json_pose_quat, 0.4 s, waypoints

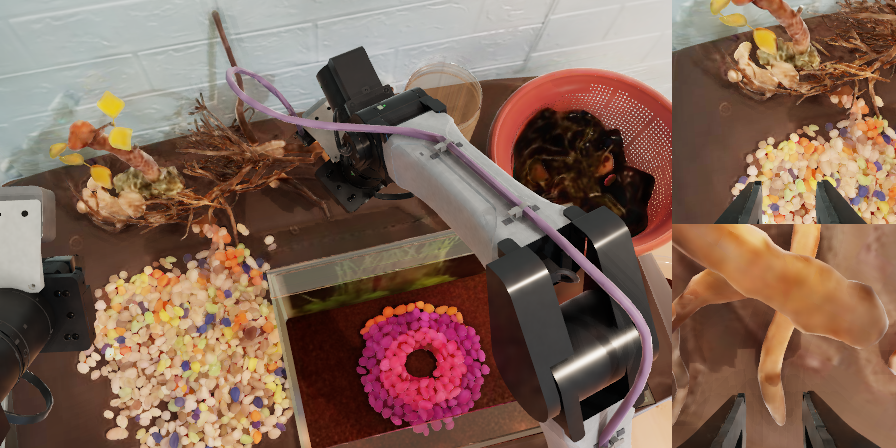R 498 -96 35, 28 11 -96, 51 -86 5, 23. L 371 204 236, 68 -12 -72, -17 -99 0, 22. Camera 150 0 754, 37 -8 -92, -22 -98 0
{"right": {"position": [0.498, -0.096, 0.035], "rotation": [0.017, -0.953, -0.264, -0.149], "gripper": 0.023}, "left": {"position": [0.371, 0.204, 0.236], "rotation": [0.032, 0.924, -0.079, 0.372], "gripper": 0.022}}

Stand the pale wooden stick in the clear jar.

{"right": {"position": [0.496, -0.094, 0.010], "rotation": [0.017, -0.953, -0.264, -0.146]}}
